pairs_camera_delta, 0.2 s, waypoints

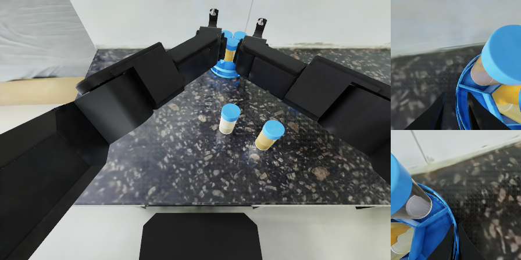R 199 -251 634, 26 -18 95, 93 31 -20, 5. L 54 -281 637, 8 -20 98, 99 13 -6, 29. Base. Camera 458, 0 -50 -87

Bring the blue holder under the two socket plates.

R: position x=+0 y=+0 z=+0 rotation rx=+0.0 ry=-0.1 rz=-0.1 grip=-5 | L: position x=-2 y=+4 z=+6 rotation rx=-0.2 ry=-0.2 rz=-0.1 grip=+1 | base forward=+0 left=+0 turn_left=+0.0
